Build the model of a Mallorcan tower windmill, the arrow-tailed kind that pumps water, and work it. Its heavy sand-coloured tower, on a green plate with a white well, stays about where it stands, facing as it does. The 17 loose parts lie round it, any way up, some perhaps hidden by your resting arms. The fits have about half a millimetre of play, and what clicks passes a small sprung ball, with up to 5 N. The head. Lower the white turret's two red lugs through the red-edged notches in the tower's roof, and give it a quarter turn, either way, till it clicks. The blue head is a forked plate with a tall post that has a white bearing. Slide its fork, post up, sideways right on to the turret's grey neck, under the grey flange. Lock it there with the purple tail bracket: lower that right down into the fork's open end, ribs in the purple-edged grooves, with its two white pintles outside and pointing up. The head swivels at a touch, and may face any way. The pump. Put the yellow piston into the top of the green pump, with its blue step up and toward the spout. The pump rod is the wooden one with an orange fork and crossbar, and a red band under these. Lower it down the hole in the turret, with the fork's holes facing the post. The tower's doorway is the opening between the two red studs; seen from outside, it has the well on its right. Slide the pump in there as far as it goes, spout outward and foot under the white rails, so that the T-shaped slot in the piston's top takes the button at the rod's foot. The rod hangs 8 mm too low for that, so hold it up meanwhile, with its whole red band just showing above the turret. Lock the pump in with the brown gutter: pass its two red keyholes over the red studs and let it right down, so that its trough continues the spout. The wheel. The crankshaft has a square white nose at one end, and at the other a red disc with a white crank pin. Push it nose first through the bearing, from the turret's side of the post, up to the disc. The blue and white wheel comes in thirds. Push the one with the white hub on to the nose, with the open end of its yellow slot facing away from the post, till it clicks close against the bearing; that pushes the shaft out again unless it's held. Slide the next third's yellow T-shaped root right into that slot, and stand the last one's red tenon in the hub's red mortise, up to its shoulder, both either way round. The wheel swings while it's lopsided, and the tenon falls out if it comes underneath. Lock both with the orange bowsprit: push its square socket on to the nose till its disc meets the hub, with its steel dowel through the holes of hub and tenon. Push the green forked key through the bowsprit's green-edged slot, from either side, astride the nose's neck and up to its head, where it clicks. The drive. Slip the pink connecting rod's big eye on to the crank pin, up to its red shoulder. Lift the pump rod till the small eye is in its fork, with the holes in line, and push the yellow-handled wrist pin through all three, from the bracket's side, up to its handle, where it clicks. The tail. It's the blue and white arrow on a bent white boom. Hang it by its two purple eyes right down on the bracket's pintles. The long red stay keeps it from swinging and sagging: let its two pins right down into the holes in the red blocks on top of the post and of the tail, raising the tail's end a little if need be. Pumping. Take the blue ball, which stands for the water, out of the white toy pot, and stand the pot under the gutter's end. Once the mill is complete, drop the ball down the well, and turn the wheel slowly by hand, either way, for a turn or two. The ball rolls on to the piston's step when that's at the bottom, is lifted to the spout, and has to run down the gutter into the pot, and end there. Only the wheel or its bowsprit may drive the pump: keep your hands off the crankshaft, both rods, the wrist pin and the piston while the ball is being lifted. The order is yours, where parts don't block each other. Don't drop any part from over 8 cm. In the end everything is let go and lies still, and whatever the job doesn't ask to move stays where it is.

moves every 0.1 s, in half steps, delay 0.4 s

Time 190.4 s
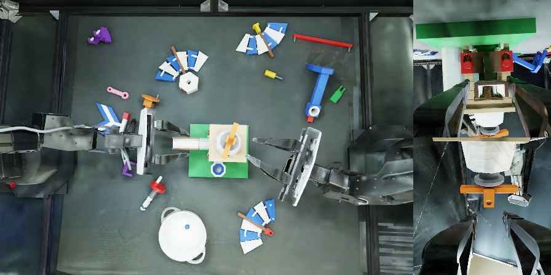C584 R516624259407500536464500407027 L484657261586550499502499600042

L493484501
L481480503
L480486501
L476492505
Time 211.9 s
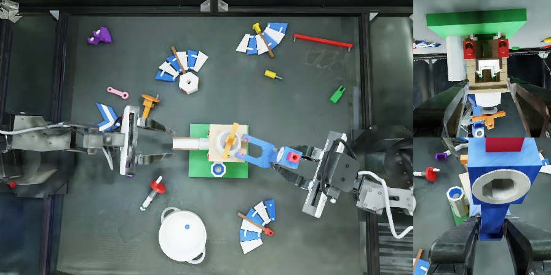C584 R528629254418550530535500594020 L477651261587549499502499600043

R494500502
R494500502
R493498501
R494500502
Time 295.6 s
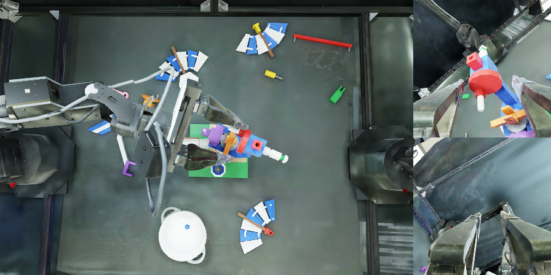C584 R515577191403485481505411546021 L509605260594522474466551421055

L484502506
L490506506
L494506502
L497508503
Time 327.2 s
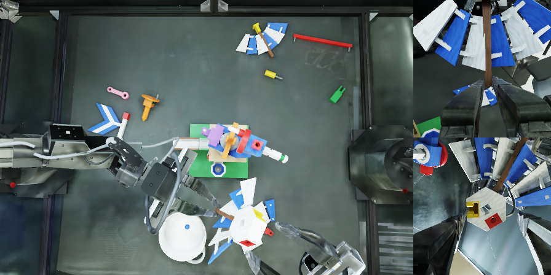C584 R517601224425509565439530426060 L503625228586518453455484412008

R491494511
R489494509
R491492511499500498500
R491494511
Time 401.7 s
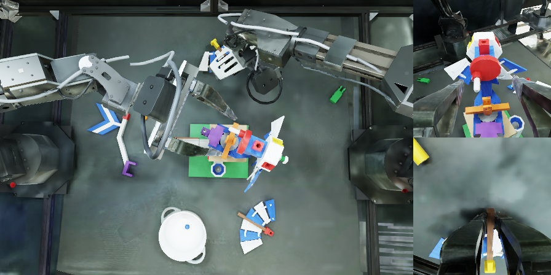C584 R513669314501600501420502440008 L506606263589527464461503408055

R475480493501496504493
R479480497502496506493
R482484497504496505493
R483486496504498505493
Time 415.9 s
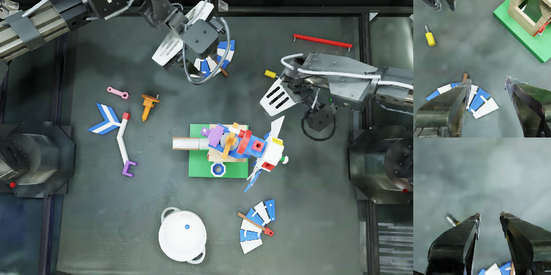C584 R540665294500600503423501437021 L497641305548581466434507425038

L492516536508502509500
L492514536507502508500
L492516536507502508500
L492516539508502509500
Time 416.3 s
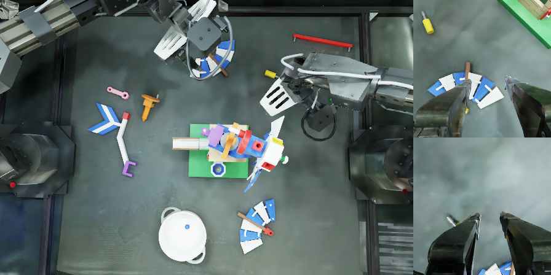C584 R540665294500600503423501437021 L496646311541585468432506427038

L493514538509504508500
L492516536509504508500
L493514538509504508500
L490514538509504508500
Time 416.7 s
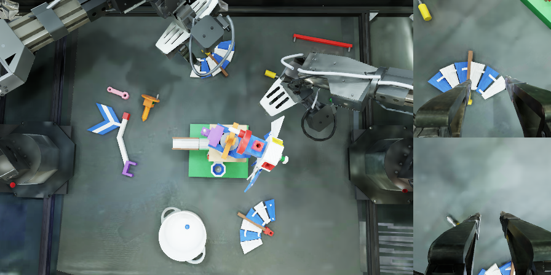C584 R540665294500600503423501437021 L495649316536589471430505429038

L492514536508504509500
L494508529507502505500
L494506527507502505500
L492506528507502505500
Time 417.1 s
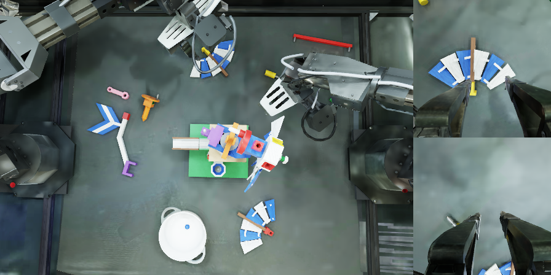C584 R540665294500600502423501437021 L494653320531591473428504431038

L495506528507502505500
L494506529507502505500
L494504527505502503500
L493502525505502503500
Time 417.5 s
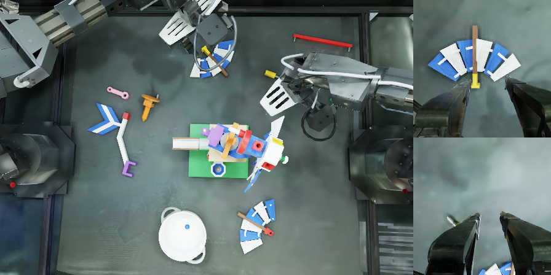C584 R540665294500600502423501437021 L493656323526593476426503433038

L494502524505502503500
L496502522
L496498520
L494496518504500502500
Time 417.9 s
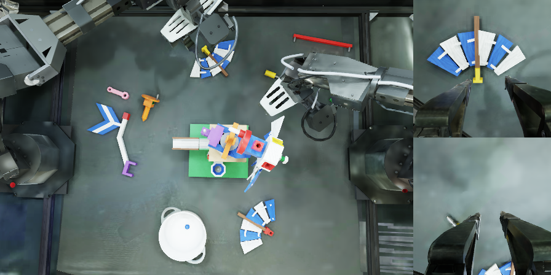C584 R540665294500600502423501437021 L493658326522595477425502434038

L496496517
L494496518504500502500
L496496517
L497496518506500500500
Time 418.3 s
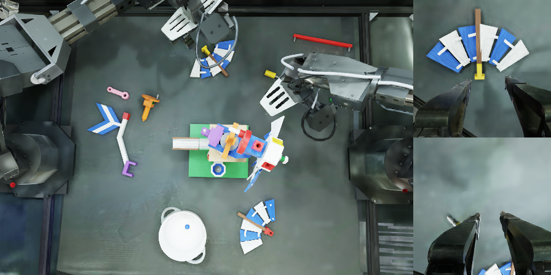C584 R540665294500600502423501437021 L493659328520595478424501435038

L494498518
L494498518504500502500
L494498518
L494498518504502502500
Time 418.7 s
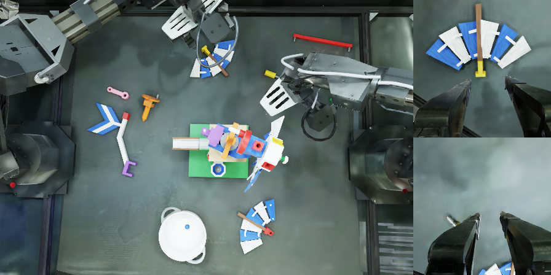C584 R540665294500600502423501437021 L492660329519596479424501435038

L496496520
L497494518506502500500
L496496517
L495496515
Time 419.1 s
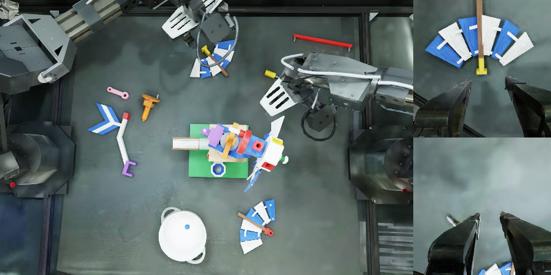C584 R540665294500600502423501437021 L492661330517596480424500436038

L496494514
L498494513
L498494513
L499492511
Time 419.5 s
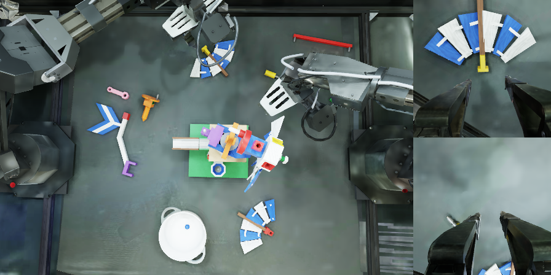C584 R540665294500600502423501437021 L492662331516597481423500436038

L498490513
L498492510
L498494507
L498496504
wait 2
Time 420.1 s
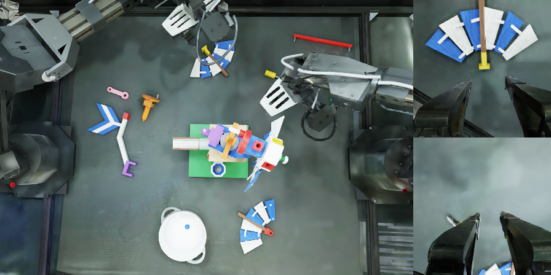C584 R540665294500600502423501437021 L491662332516597482423501436038

hold
hold
L502496499
L502496499
hold
hold
hold
L502496499
L502496499
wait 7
L505520496500500503500
L508536493
L509546492
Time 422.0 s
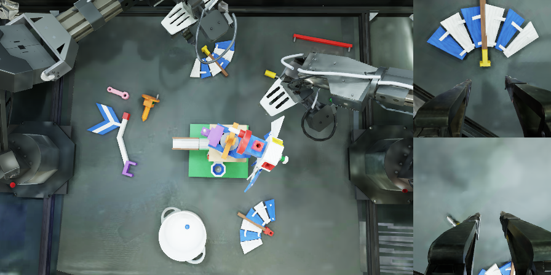C584 R540665294500600502423501437021 L491661333516597482423501436038

L506544492
L501548489497500505500
L499548487497500505500
L498548486497502505500
L499544487495502504500
L498544486494500505500
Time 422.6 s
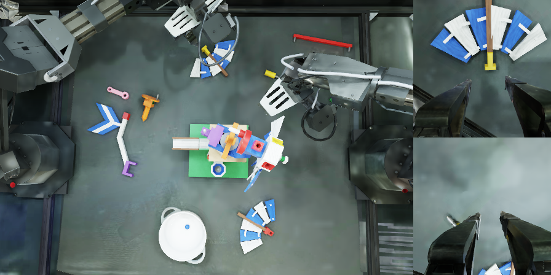C584 R540665294500600502423501437021 L493664333517597484423504436038

L496542490494500505500
L497540487495500504500
L499540487
L499534487
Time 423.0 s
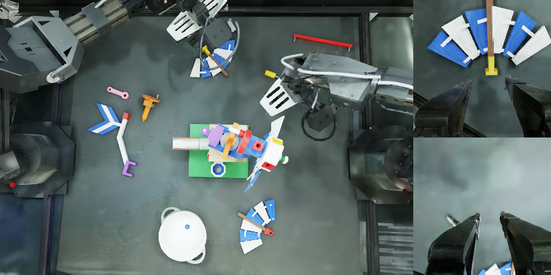C584 R540665294500600502423501437021 L494667333517597485423504436038

L497528487495500504500
L495528488494500505500
L496526490495502504500
L496524490495502504462
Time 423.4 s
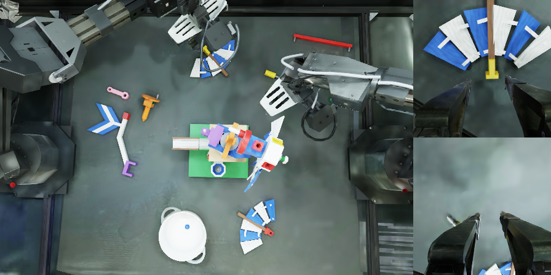C584 R540665294500600502423501437021 L494670333517597485423504436038

L496524490495500504462
L496520493495500504477
L496516493497500503486
L499514493497500503486
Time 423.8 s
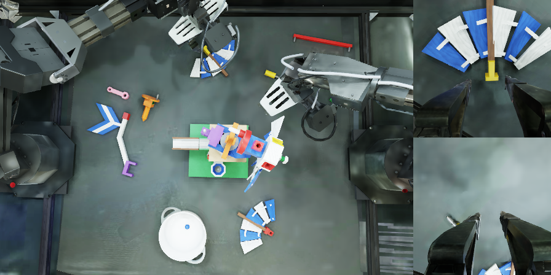C584 R540665294500600502423501437021 L494670332517597484423503436031

L498514494497500503486
L498512494
L499514493
L498514494
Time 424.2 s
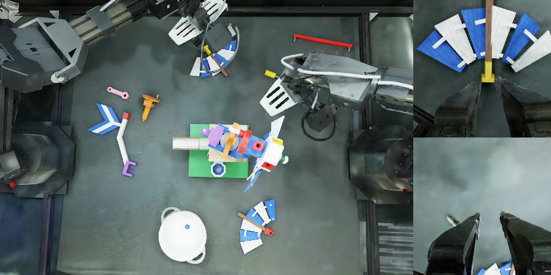C584 R540665294500600502423501437021 L494671332517597483423503436015

L498514494
L498514494
L498514494
L498512494
L498514494
L498514494
L498514494
L499514493
L498514494
L498514494
L498512494
R498488501497506505500 L498504494
R496478501494514508500 L499498493
R495466504491520511500 L499490496
R495466510494518511500 L500486497
R492466509495518510500 L504474499
R491466508495518510500 L504464505
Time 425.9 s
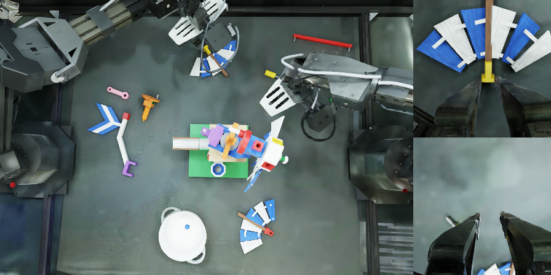C584 R540665293498600501422499438021 L493671332517597483423502436015

R490462506495520512500 L504456507
R491462508493520514500 L505450509
R492470509495516510500 L508450509505500496490
R492468509495518510500 L506456510506500495490
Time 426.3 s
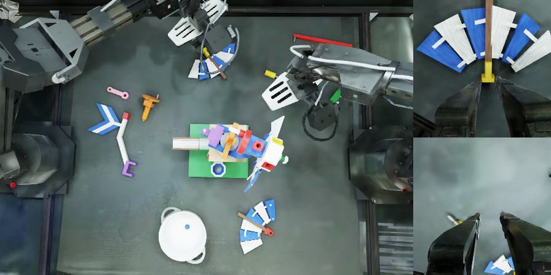C584 R539660293494600497416493446021 L493670330514597480423498437015

R489462509495520512500 L506464510506498495490
R488458508493522514500 L506468510506498495490
R491462508493520514500 L505468509506500495490
R491460508493520514500 L505468509506500495490
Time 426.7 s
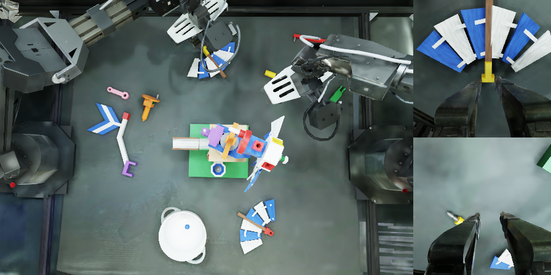C584 R539656293489599494411487455021 L493668330513597480422497437015

R489460509493522514500 L505468509506500495490
R488456511493524514500 L504476507
R489462509494520511500 L504486505
R491460508492518512500 L506486495496494495490
